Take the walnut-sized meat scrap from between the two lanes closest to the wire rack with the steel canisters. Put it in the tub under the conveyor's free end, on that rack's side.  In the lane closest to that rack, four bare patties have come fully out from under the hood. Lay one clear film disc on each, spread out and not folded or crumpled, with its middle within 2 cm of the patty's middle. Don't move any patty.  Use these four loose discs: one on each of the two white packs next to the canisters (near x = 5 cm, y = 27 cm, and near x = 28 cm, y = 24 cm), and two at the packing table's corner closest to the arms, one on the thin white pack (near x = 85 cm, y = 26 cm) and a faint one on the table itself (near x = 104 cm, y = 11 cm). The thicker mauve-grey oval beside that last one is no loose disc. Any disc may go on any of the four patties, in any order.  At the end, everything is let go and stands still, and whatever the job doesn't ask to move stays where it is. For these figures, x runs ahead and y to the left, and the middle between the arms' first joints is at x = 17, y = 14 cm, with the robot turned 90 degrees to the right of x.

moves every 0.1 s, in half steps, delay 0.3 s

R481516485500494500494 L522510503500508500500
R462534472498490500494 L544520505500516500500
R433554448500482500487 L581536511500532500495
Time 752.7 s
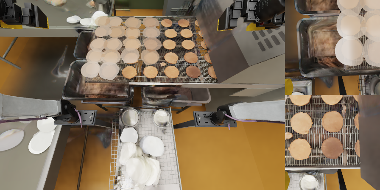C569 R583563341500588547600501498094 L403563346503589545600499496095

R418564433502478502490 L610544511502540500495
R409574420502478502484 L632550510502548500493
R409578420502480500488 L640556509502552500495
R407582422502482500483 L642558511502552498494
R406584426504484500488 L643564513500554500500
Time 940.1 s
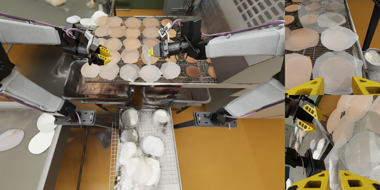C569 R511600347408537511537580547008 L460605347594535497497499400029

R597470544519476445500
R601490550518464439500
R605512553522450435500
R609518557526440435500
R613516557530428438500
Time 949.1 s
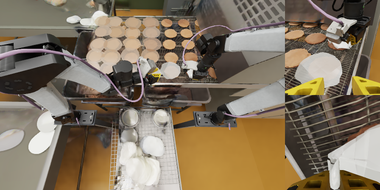C569 R580634333501600499529501596008 L522607326592516535536499407029

R498496500
R500494504
R500496504
R500496504
R502496504
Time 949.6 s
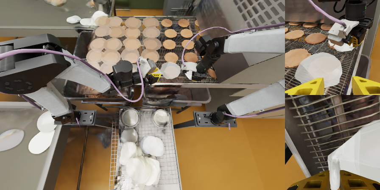C569 R578635331499600498528502596008 L522607326592516535536499407029

R502496504
R500498504
R500498504
R500498504
hold
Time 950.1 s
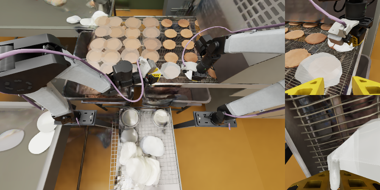C569 R578634331499600498528502596008 L522607326592516535536499407029

R501476510
R501454516
R496432534
R493422546508500504500
R489420553508498506500
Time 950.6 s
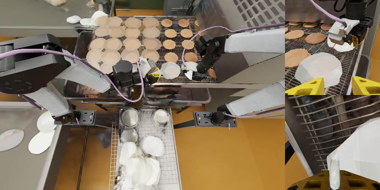C569 R578632330500600495528504596008 L522607326592516535536499407029

R489420555507498508500
R484424561507498512500
R482432561505498514500
R476442561503498520500
R470446562504498526500
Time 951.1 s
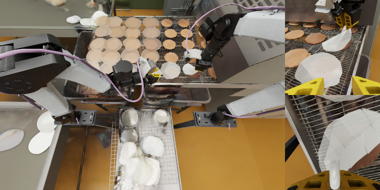C569 R576614340496600501528500596008 L522607326592516535536499407029

R464456556506498532500
R459464548506498538500
R458478535505496542500
R458486527505496544500
R458490523507496545500
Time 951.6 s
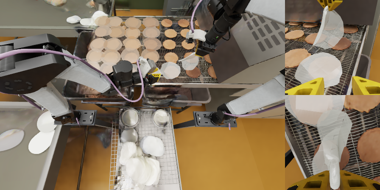C569 R570603350483598506529499596008 L522607326592516535536499407029

R459494513507496545500
R460498504505496544500
R462494500505496546500
R474490498502496534500
R486494493499498522500
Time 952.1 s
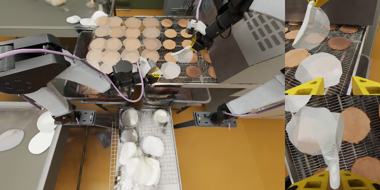C569 R562600356456589513528499596008 L522607326592516535536499407029

R494498496499500512500
R500500496500500508500
hold
R504502498
R504502500
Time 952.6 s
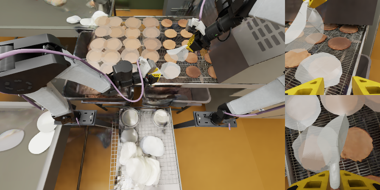C569 R558599356445582514526501596008 L522607326592516535536499407029

hold
hold
hold
hold
hold
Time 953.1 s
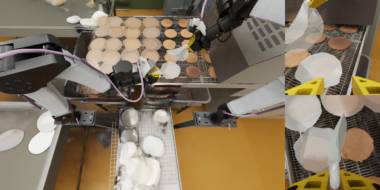C569 R558599355443581514527502596008 L522607326592516535536499407029

hold
hold
hold
hold
hold
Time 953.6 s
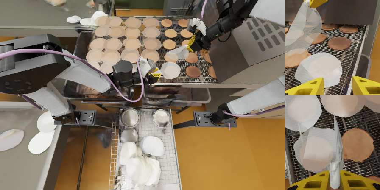C569 R558599355443581514527503596008 L522607326592516535536499407029

hold
hold
hold
hold
hold
